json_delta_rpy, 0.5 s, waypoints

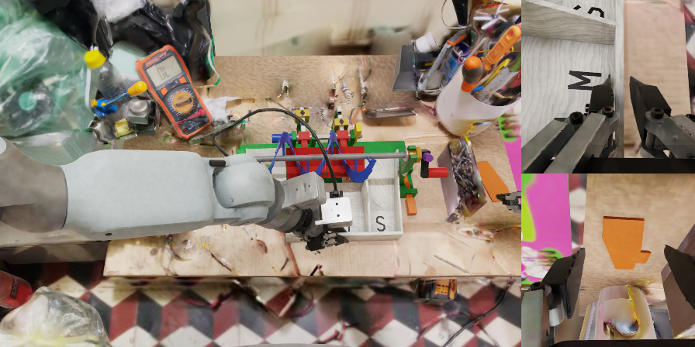R 451 -433 48, 49 9 -87, -19 98 -1, 62. L 372 -106 25, 2 -62 -78, -100 -4 0, 15. Camera 103 46 844, 44 1 -90, 1 -100 -1

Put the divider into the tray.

{"right": {"position": {"x": 20.0, "y": 6.1, "z": -34.9}, "rotation": {"roll": 0.2, "pitch": 0.1, "yaw": 0.1}, "grip": 0.68}, "left": {"rotation": {"roll": -0.1, "pitch": 0.0, "yaw": 0.0}}}
